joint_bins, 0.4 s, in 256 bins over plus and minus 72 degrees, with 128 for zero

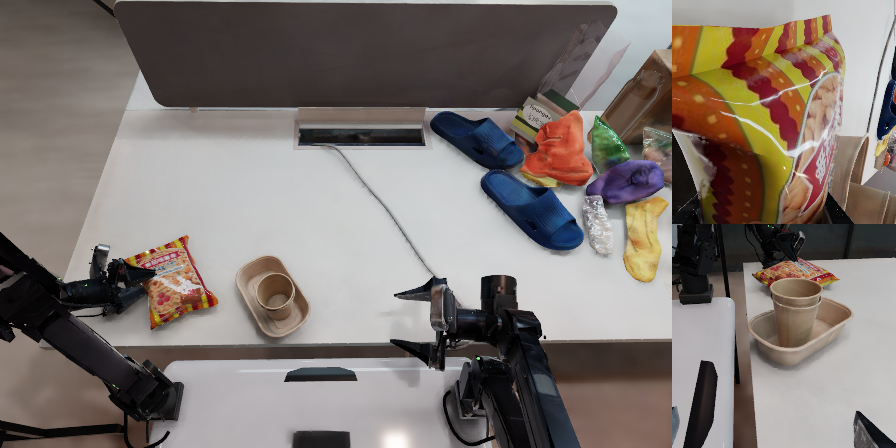R joints -7 37 16 -50 -79 -73, 117 -148 142, 17 97 -19, 98 -18 -1, 83. L joints 51 104 50 -62 55 34, 235 370 47, 45 -71 -54, 29 -46 84, 53. Camera -127 -15 869, 53 -2 -85, -2 -100 2

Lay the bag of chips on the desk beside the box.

128 128 128 128 128 128 243 128 128 128 128 128 128 145
